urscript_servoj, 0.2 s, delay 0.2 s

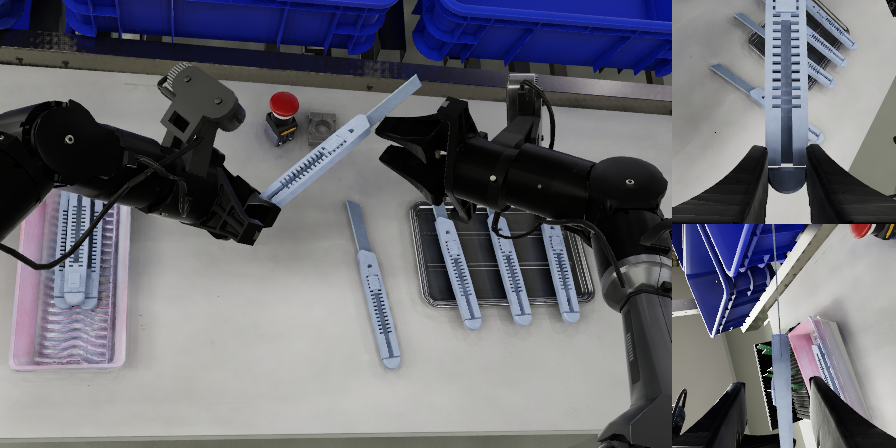R joints -16 87 -64 73 61 -10, 387 -204 269, 58 70 -42, -25 -34 -91, 32. L joints -36 102 -90 -43 50 30, 337 -74 235, 13 -73 -67, -76 -51 41, 21. Camera 5 0 875, 43 -20 -88, -10 -98 18
servoj([-0.2758, 1.5126, -1.1106, 1.2797, 1.0622, -0.1822]) # right
rq_move(174) # right
servoj([-0.6199, 1.7836, -1.5660, -0.7518, 0.8679, 0.5240]) # left
rq_move(201) # left

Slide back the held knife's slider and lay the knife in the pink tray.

servoj([-0.2147, 1.6023, -1.1233, 1.3340, 0.9834, -0.2673]) # right
rq_move(176) # right
rq_move(255) # left
